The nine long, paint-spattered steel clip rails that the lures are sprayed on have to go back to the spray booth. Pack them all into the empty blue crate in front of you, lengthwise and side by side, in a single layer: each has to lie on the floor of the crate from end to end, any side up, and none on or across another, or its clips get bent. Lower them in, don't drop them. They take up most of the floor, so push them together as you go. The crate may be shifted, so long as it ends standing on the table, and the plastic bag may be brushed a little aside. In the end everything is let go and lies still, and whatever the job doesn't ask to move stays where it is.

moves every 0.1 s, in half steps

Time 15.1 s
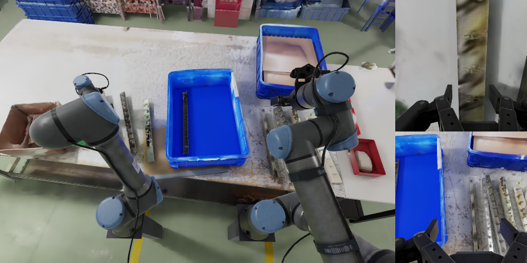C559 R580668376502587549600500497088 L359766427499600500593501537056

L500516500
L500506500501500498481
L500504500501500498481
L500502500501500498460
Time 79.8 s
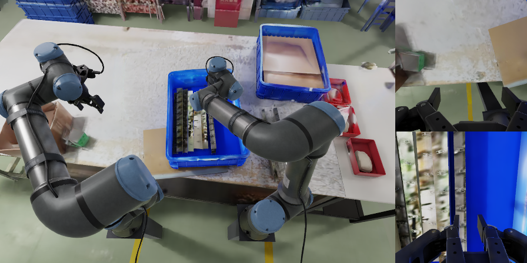C559 R519738424500600500600500503029 L381690386500600500598500480087

R617428454
R629460446
R642490441
R642494443
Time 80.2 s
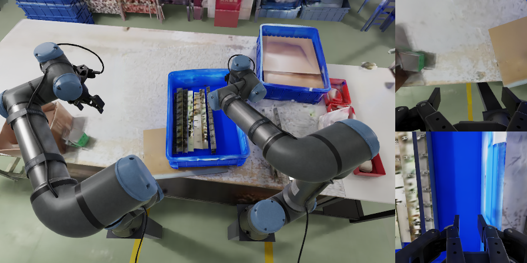C559 R542731414500600500600500503029 L381690386500600500598500480087

R643498443500502500500
R642498443
R643500443500502500505
R644500442502502501505
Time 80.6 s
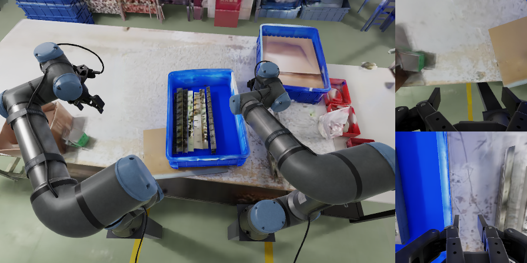C559 R568731404500600500600500502031 L381690386500600500598500480087

R643500443502502501506
R642498441
R642504443
R642508441
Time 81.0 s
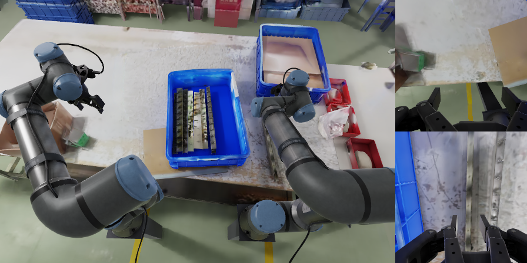C559 R594731393500600501600500501035 L381690386500600500598500480087

R631536447
R618560452
R573582470
R539582484
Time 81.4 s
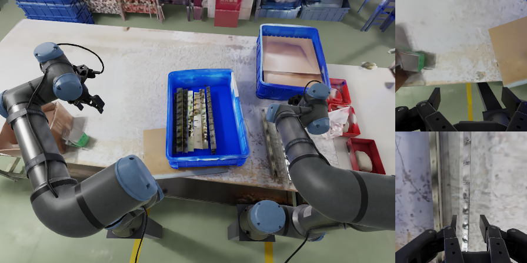C559 R612741386500600501600500501035 L381690386500600500598500480087

R507558499
R503534499
R500510500
R498506499
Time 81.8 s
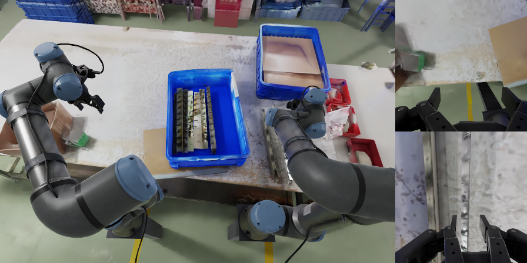C559 R613747386500600501600500501035 L381690386500600500598500480087

hold
hold
R497524501498502499500
R496544500
R494564500
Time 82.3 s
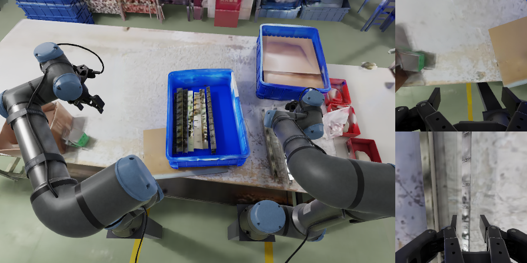C559 R613752386500600500600500501035 L381690386500600500598500480087

R494566500500502500500
R496566500
R498562499
R500556500
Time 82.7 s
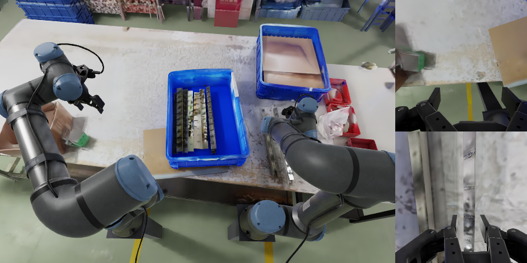C559 R612763386500600500600500500035 L381690386500600500598500480087

R500552500
R500536500
R500522500
R500508500500500500483
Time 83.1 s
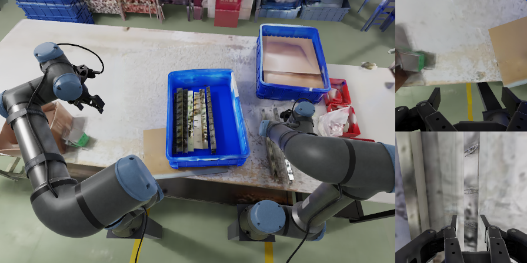C559 R612769386500600500600500500035 L381690386500600500598500480087

R500504500500500500483
R500500500500500500466
R500498500500500500481
R500498500500500500483
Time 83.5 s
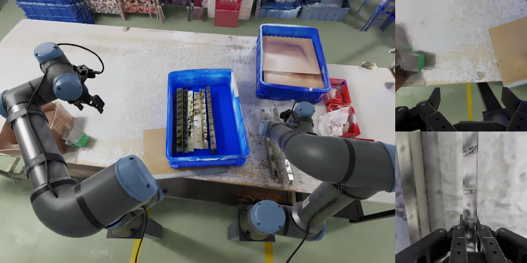C559 R612769386500600500600500500013 L381690386500600500598500480087

R500498500500500500487
R500498500500500500487
R500498500500500500487
R500496500
R500494500
R499468502
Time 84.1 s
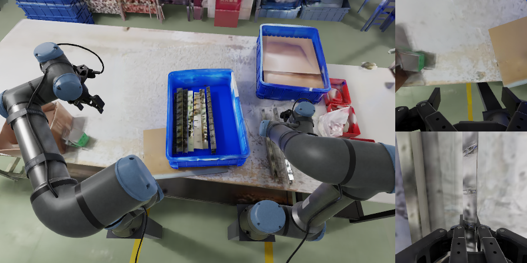C559 R612768385500600500600500500014 L381690386500600500598500480087

R499444502
R501402503
R499380502
R498356506
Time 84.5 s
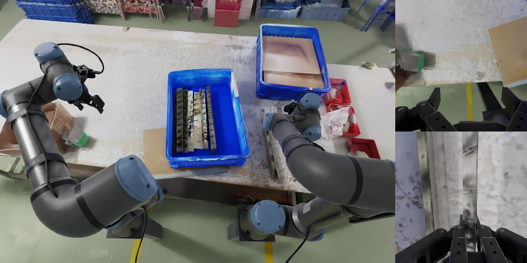C559 R612751386500600500600500500014 L381690386500600500598500480087

R494352504
R466360518
R438372528
R399416549
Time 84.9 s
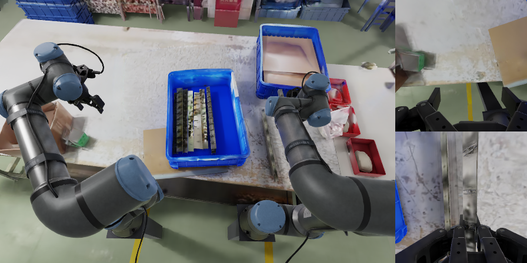C559 R605727389500600500600500499014 L381690386500600500598500480087

R379448555500498500490
R363484562
R362492563
R362502563
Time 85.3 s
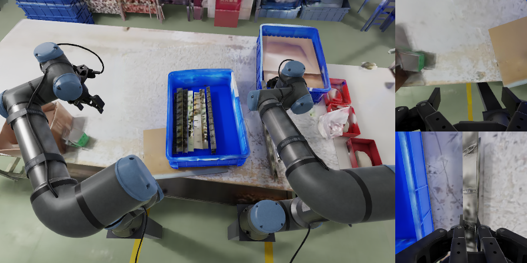C559 R581723400500600500600500500014 L381690386500600500598500480087

R362502565500498500490
R362502563
R362500565
R362500565500498500490
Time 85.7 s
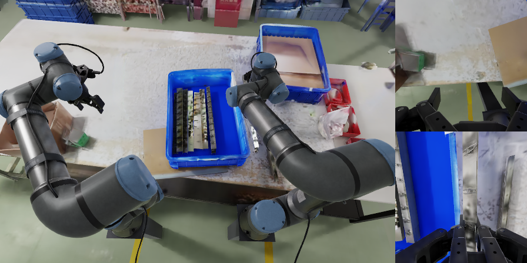C559 R557723411500600500600500501014 L381690386500600500598500480087

R360500564
R361502563
R363504562
R385520551500498500490
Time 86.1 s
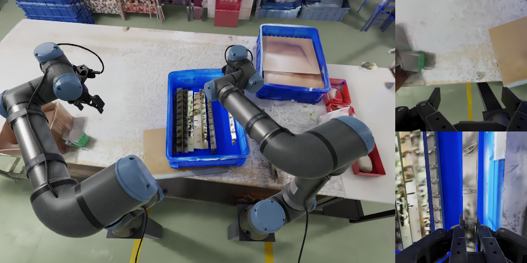C559 R532723422500600500600500502014 L381690386500600500598500480087

R406536543
R449542524
R476534511
R497518501
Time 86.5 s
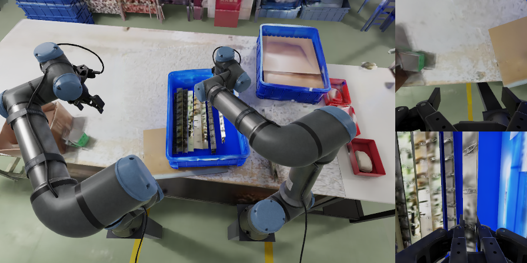C559 R523729426500600500600500503014 L381690386500600500598500480087

R500510500
hold
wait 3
R499524502
R499546502
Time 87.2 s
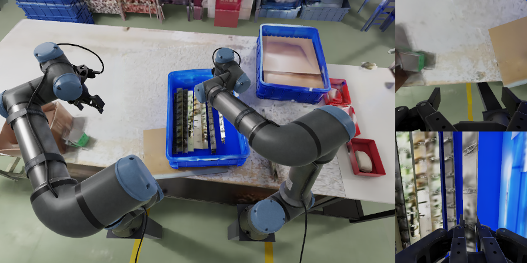C559 R523731426500600500600500503014 L381690386500600500598500480087

R500584500
R500602500
R501612498
R500606500
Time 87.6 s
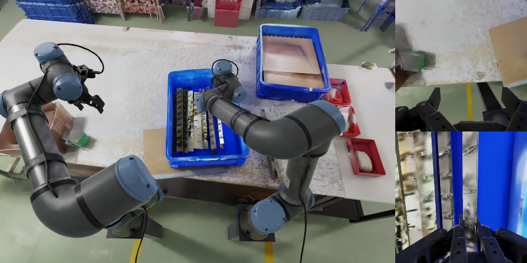C559 R523749426500600500600500503014 L381690386500600500598500480087

R501588498
R500574500
R501560498
R500558500
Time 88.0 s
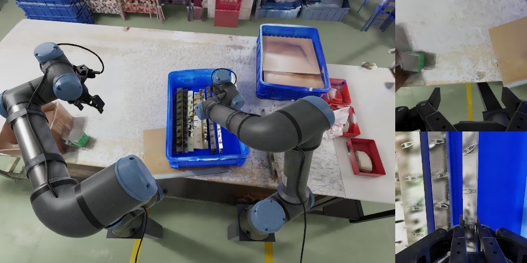C559 R523762426500600500600500503014 L381690386500600500598500480087

R501542498
R500528500
R501512498500500500514
R500506500500500500508
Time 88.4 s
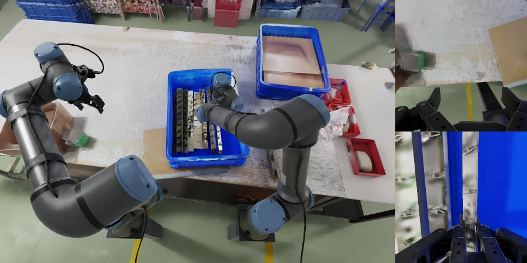C559 R523767426500600500600500503017 L381690386500600500598500480087

R501502498500500500508
hold
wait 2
R500494500
R500488500
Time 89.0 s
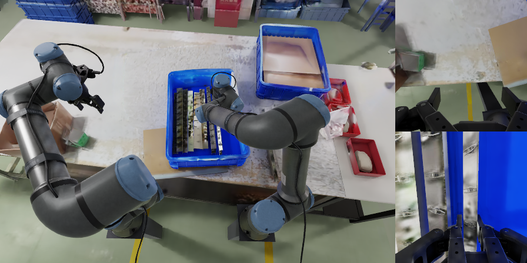C559 R523767426500600500600500503021 L381690386500600500598500480087

R500456500
R499428502
R503386499
R506366496
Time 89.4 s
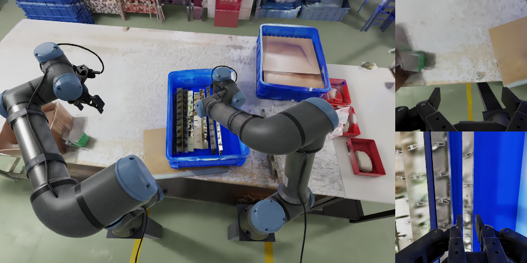C559 R523753426500600500600500503021 L381690386500600500598500480087

R535362480
R560374467
R595412445500500500505
R611442432500502500505
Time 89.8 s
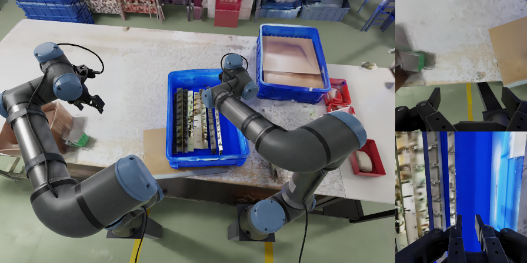C559 R535733419500600500600500503024 L381690386500600500598500480087

R628478424500502500507
R628490424
R628500424500502500506
R628498424
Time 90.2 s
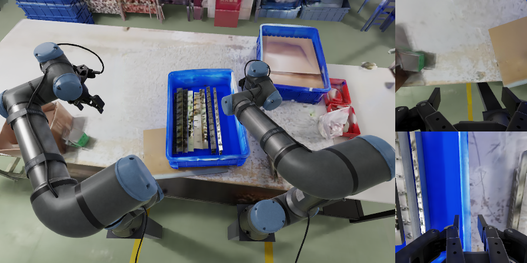C559 R558731406500600500600500502031 L381690386500600500598500480087

R630498423500502500506
R630498423
R626514423500502500506
R623528424
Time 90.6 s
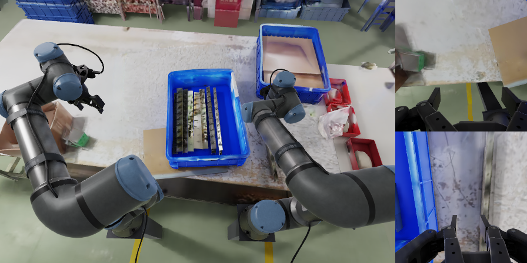C559 R581732392500600500600500501037 L381690386500600500598500480087

R599564440
R579590453
R538594477
R518580488
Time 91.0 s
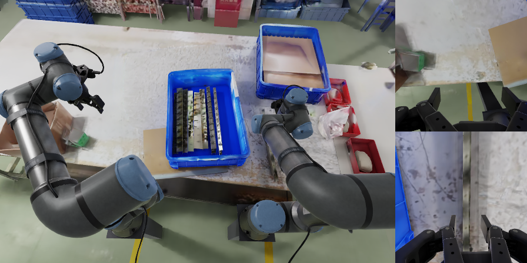C559 R593745384500600500600500500039 L381690386500600500598500480087

R501546498
R501528498
R500506500
hold
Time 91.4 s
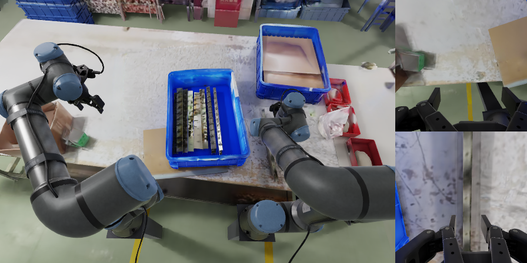C559 R593751384500600500600500500039 L381690386500600500598500480087

hold
hold
R501518498
R503536499
R503556499
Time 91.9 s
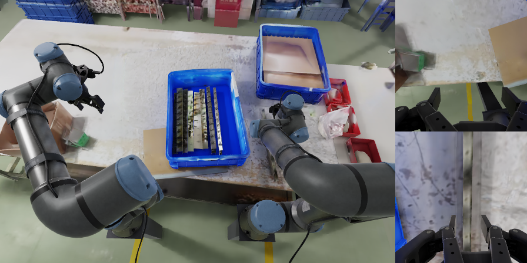C559 R593755384500600500600500500039 L381690386500600500598500480087

R503560499
R501560498
R501556498
R500548500
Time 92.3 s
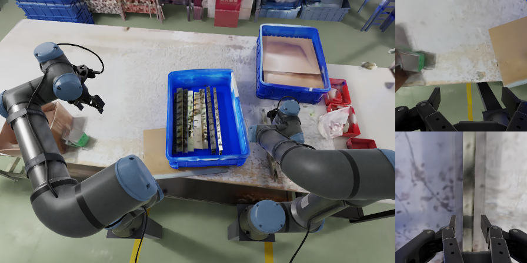C559 R594765384500600500600500500039 L381690386500600500598500480087

R500542500
R500528500
R501518498
R500506500499502502482
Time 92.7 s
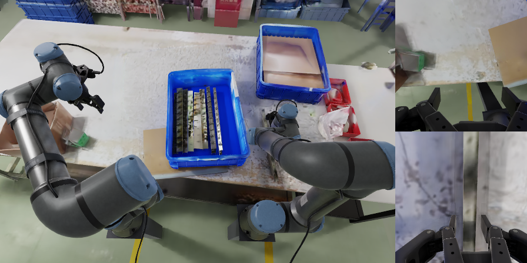C559 R594770384500600500600500500038 L381690386500600500598500480087

R500504500499502502482
R500500500500502500463
R500500500500500500478
R502498501500500500481
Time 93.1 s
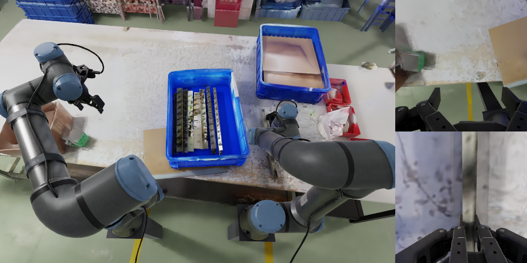C559 R594770384500600500600500500013 L381690386500600500598500480087

R499498502500500500487
R502498501500500500487
R499500502500500500487
R500500500
